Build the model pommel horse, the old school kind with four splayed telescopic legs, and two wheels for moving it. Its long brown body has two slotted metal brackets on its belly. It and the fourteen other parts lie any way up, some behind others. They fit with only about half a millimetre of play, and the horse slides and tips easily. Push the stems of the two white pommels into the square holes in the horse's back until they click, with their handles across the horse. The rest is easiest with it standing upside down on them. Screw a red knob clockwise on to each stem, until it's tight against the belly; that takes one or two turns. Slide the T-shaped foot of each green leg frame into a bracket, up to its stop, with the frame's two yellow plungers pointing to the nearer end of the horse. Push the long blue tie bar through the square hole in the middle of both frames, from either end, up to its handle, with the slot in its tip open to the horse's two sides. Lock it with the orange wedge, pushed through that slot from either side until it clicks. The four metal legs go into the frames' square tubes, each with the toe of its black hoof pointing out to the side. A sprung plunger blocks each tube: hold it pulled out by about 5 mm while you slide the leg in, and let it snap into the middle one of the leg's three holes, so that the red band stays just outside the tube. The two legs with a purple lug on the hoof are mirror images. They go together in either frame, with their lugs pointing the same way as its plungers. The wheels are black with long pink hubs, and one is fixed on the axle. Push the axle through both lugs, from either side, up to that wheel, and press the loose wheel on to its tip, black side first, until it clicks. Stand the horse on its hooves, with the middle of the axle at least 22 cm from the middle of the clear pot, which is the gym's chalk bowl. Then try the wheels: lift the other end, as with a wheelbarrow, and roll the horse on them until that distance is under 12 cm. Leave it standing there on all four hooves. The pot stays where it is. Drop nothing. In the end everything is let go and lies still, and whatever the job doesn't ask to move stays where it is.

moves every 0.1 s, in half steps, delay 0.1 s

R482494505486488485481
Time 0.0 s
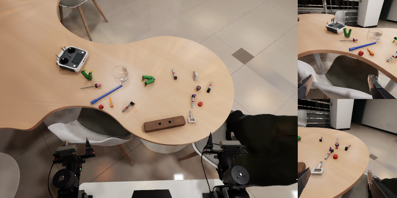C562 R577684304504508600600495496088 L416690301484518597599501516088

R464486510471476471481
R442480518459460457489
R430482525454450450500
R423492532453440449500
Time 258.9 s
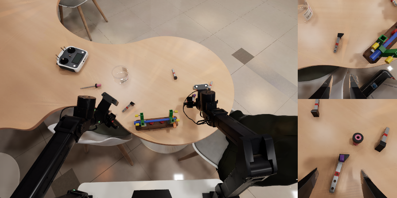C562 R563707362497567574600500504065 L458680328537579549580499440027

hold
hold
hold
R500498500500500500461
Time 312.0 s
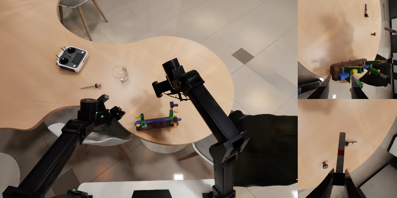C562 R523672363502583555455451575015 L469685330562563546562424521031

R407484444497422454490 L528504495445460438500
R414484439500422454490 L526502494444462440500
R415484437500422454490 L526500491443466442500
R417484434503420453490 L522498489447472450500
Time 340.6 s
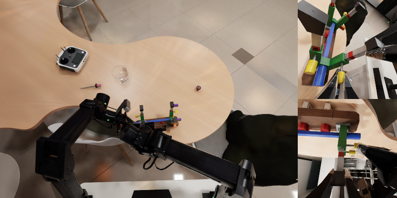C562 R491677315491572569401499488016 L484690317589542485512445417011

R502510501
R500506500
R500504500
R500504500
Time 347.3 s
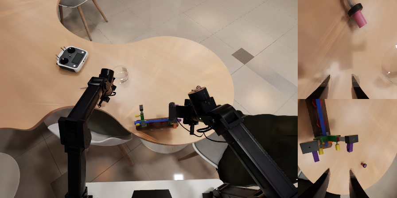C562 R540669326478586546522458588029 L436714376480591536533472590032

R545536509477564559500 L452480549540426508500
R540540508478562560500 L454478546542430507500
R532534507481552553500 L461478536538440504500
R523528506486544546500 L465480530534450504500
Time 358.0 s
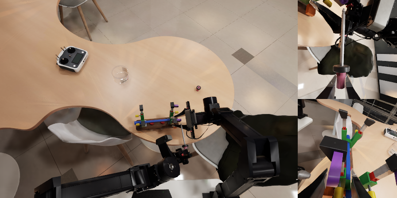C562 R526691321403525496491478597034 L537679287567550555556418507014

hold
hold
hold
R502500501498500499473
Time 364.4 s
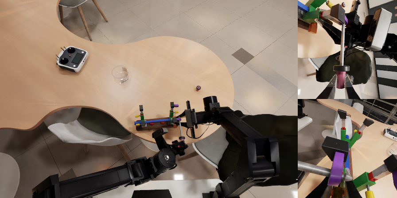C562 R526690322403525496491478597016 L534678296565547560555417507014

L515510471493514503490
L513510470492514502490
L513510470493514500490
L514510473493512500490
L510508478494510501490
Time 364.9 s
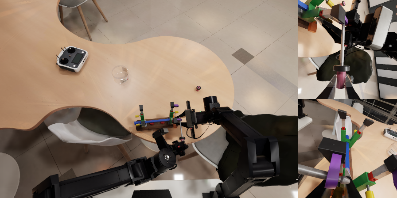C562 R526690322403525496491478597016 L534678295565548559555417507014

L509508480494510501490
L508508481494510501490
L510508482496510499490
L508506484496508499490
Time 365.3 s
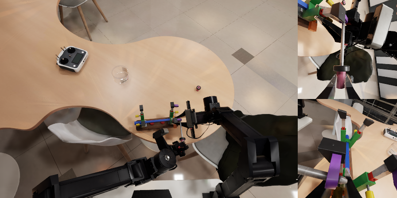C562 R526690322403525496491478597016 L534678295565549558556417507014

L507506486496508499490
L505504489497506501490
L505504489497506501490
L504506491
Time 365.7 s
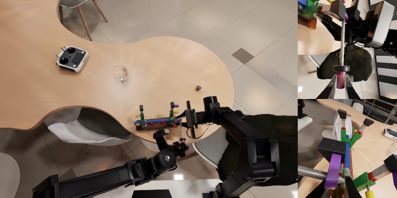C562 R526690321403525496491478597016 L534678294566549557556417506014

L506504492
hold
L493496517504492501490
L482492536509482501490
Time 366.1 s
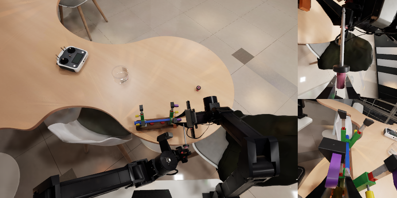C562 R526690321403525496491478597016 L537680288572551547556417505014

L482492534509482501490
L489492524507486500490
L493494514504492501490
L496496509
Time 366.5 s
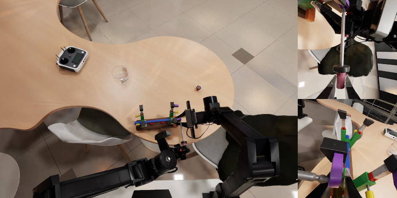C562 R526690321403525496491478597016 L536680291569550552556417506014

L497496508
L498496506
hold
hold
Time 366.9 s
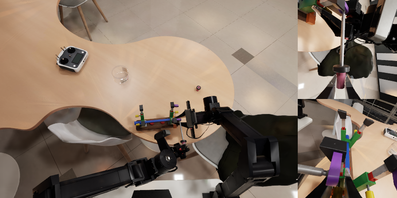C562 R526690321403525496491478597016 L535679292568550554556417506014

L499498504
L500498510
L499498526
L499500538
L497500539
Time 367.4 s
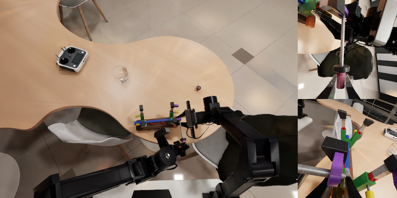C562 R526690321403525496491478597016 L535679296567550554556418507014

L499500538
L499500533
L499500530
L500498524
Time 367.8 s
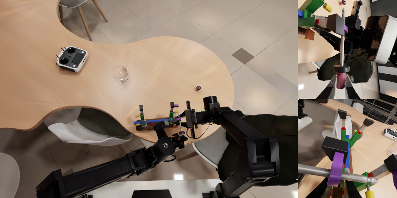C562 R526690321403525496491478597016 L534679303567550554556418507014

L500500522
L501500513
L501500506
hold
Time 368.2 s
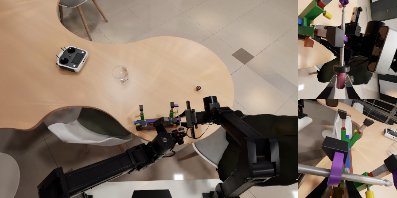C562 R526690321403525496491478597016 L534679306567550554556418507014

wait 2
L502500501
L502498504498500499490
L502498508
L502500508
L500500507
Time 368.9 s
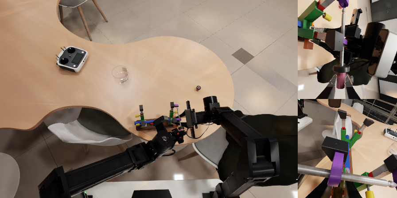C562 R526690321403525496491478597016 L534679307567550554556418507014

L501500506
L499500504
L501500503
L501500503
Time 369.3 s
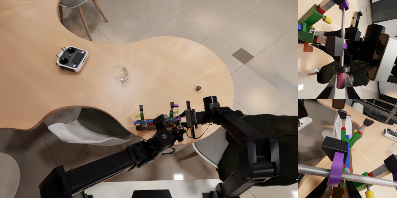C562 R526690321403525496491478597016 L534679308567550554556417507014

L501500506
L501500506
L501500506
L499500504
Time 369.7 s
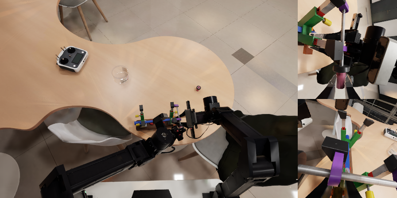C562 R526690321403525496491478597016 L534679310567550554556417507014

L501500503
hold
hold
hold
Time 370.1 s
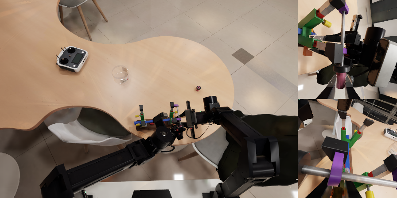C562 R526690321403525496491478597016 L534679310567550554556417507014

hold
L502500504
L500500510
L500500514
L499500516
L499500516
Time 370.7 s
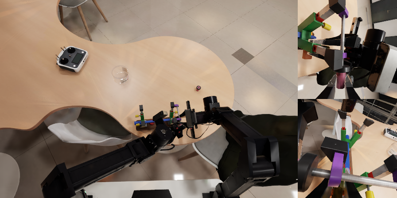C562 R526690321403525496491478597016 L534679313567550554556417507014

L500500514
L499500512
L500498510
L499498504
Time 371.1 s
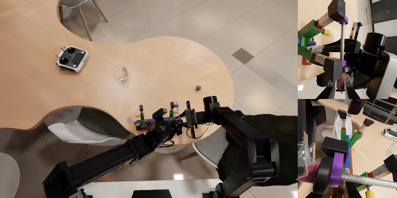C562 R526690321403525496491478597016 L534679315568551554556418507014

L501498503
hold
hold
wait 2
R500500500500500500524
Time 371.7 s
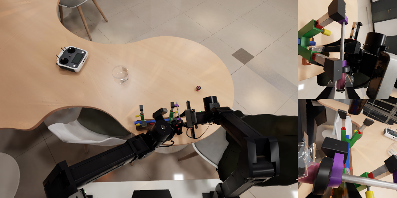C562 R526690322403525496491478597016 L534679315568551553556418507014

R500500500500500500524
R498492499499500504517
R498482503503500509500
R496482502504498508500
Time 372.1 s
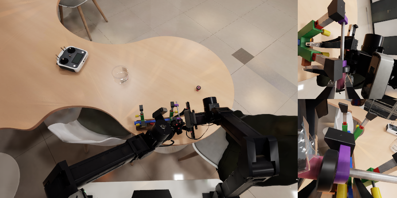C562 R526693321404528497491480598038 L534679316568551554556417507014

R499484502503498507500
R500488500
R525488502 L500502500
R548486504 L499502497
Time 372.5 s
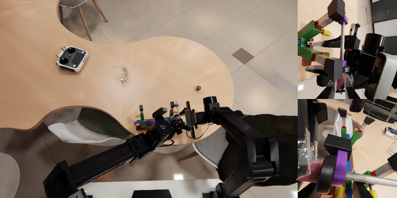C562 R527690322403526496490479597038 L534679316567551554556417507014

R550486508485504497500
R537486506471508493500
R520488509463510490500
R517494511457512488500
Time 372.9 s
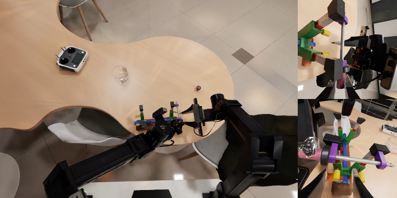C562 R535686324404527498495490599038 L534679316567550554556417507014

R513498513453514487500
R514498515450516485500
R516498518447520486500
R518500520442522485500
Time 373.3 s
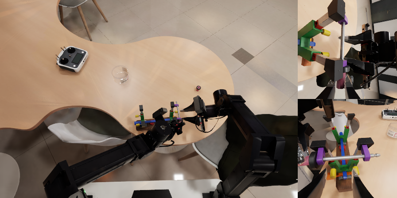C562 R537683328405532499505517598038 L534679316567550554556417507014

R520504523438526484500
R521508526434528484500
R525516531428536485500
R526522537424540484500
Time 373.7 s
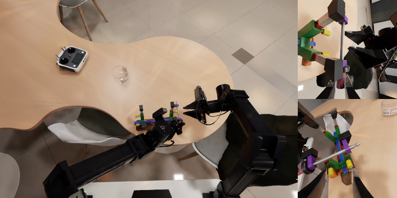C562 R540682332408539502523551583038 L534679315567550554556417507014

R530528545421546485500
R532532549422548486500
R534536550423552489500
R536536551425554490500
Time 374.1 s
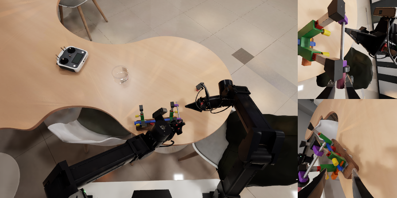C562 R545686341412547507546579540038 L534679315567550554556417507014

R536534551426556491500
R537534552428556492500
R537534552428560495500
R540536551430562496500
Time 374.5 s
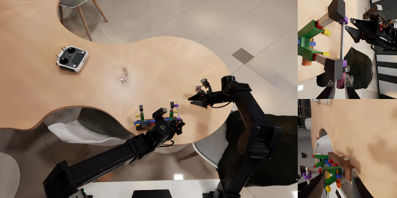C562 R551691350417554514552584485038 L534679315567550554556417507014

R542532553433564498500
R542532553435564499500
R543532554437566503500
R544532552437568503500
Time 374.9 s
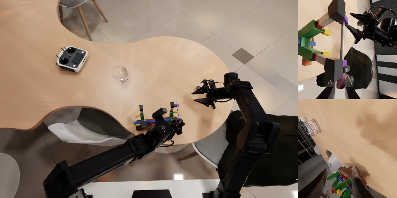C562 R558696360423560522534568436038 L534679315568550554556417507014

R546532553441570506500
R547530551442572507500
R549530553443572509500
R550528551444574511500
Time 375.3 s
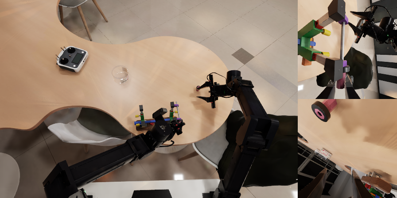C562 R565700369430565531497540409038 L534679315568550554556417507014

R548528547451570512500
R547526544455568513500
R542522538464558510500
R536520532470550509500
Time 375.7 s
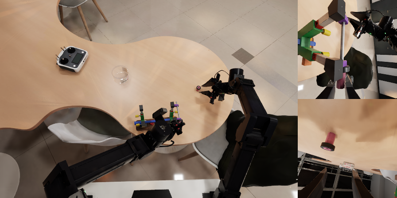C562 R573704376438568538458512410038 L534679315568550554556417507014

R529516525478538507500
R525514520482532505500
R518510512490518500500
R513508509495510497500
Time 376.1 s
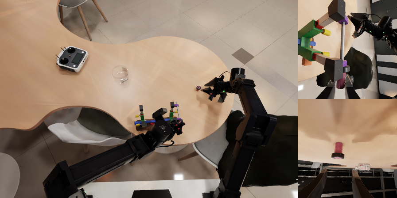C562 R575705379441569541442499418038 L534679315568550554556417507014

R510508507499504494500
R509508504499504494500
R508508503499502494500
R509508504499502494500
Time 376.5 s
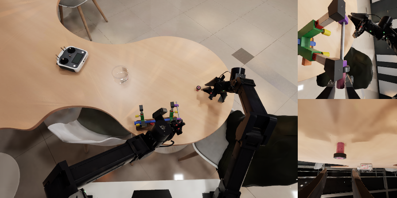C562 R576705380442570542441499420038 L534679315568550554556417507014

R506506502
R503504499
hold
hold
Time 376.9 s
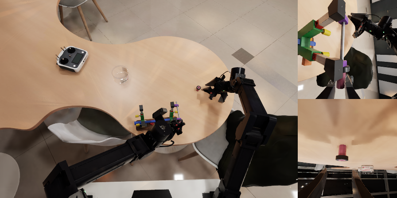C562 R577706380443571542440500420038 L534679315568550554556417507014

hold
R490514508500502500505
R480526515502502501505
R472532520
R475528519502502501500
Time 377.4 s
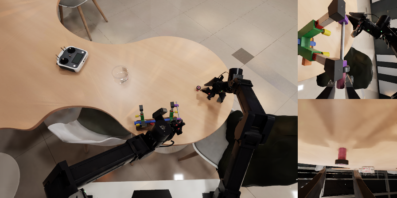C562 R575709381444571542440500420042 L534679315568550554556417507014

R482522516
R484520516503504499500
R487516513
R488512511
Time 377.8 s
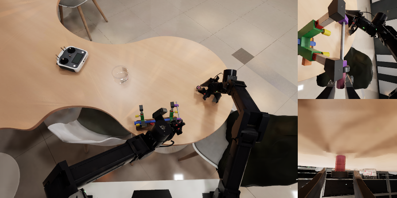C562 R571714384444571543439500421042 L534679315568550554556417507014

R494506508
R498502503
hold
R499498504
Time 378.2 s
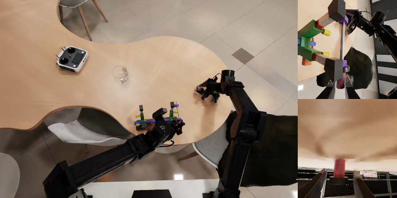C562 R570715385444571544438500421042 L534679315568550554556417507014

R499498504
R499498504
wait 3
R498500499500500500472
R500500500500500500472
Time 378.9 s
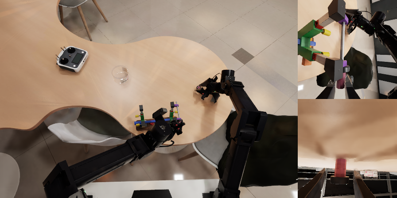C562 R570715385444570544438501421032 L534679315568550554556417507014

R500500500500500500483
R500500500500500500490
R500500500499500502490
R500500500499500502490
hold
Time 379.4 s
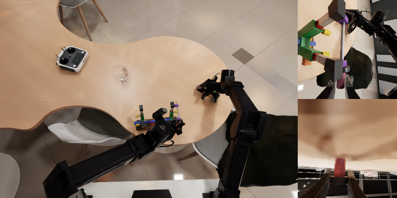C562 R570715385444570544438501421025 L534679315568550554556417507014

hold
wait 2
R499466487
R501434477
R473426455501488498490
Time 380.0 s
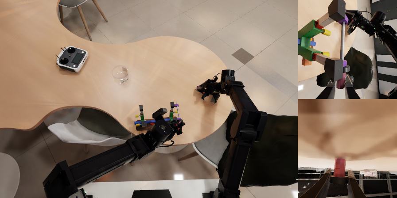C562 R570711383444571543438499422025 L534679315568550554556417507014

R445440438502476497490
R414480420498464496490
R404500413497456493490
R407508410499454494490
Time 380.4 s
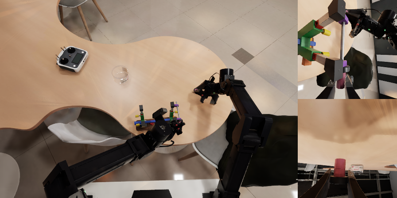C562 R557705370439573531453498412025 L534679315568550554556417507014

R413506407501454496490
R434512423502462497490
R451518440503470499490
R478528468503484499490
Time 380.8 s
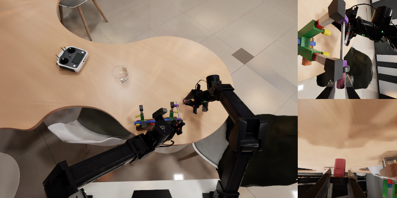C562 R544709355435575514476497403025 L534679315568550554556417507014

R492532490504492501490
R499518502507496500490
R499510502
hold
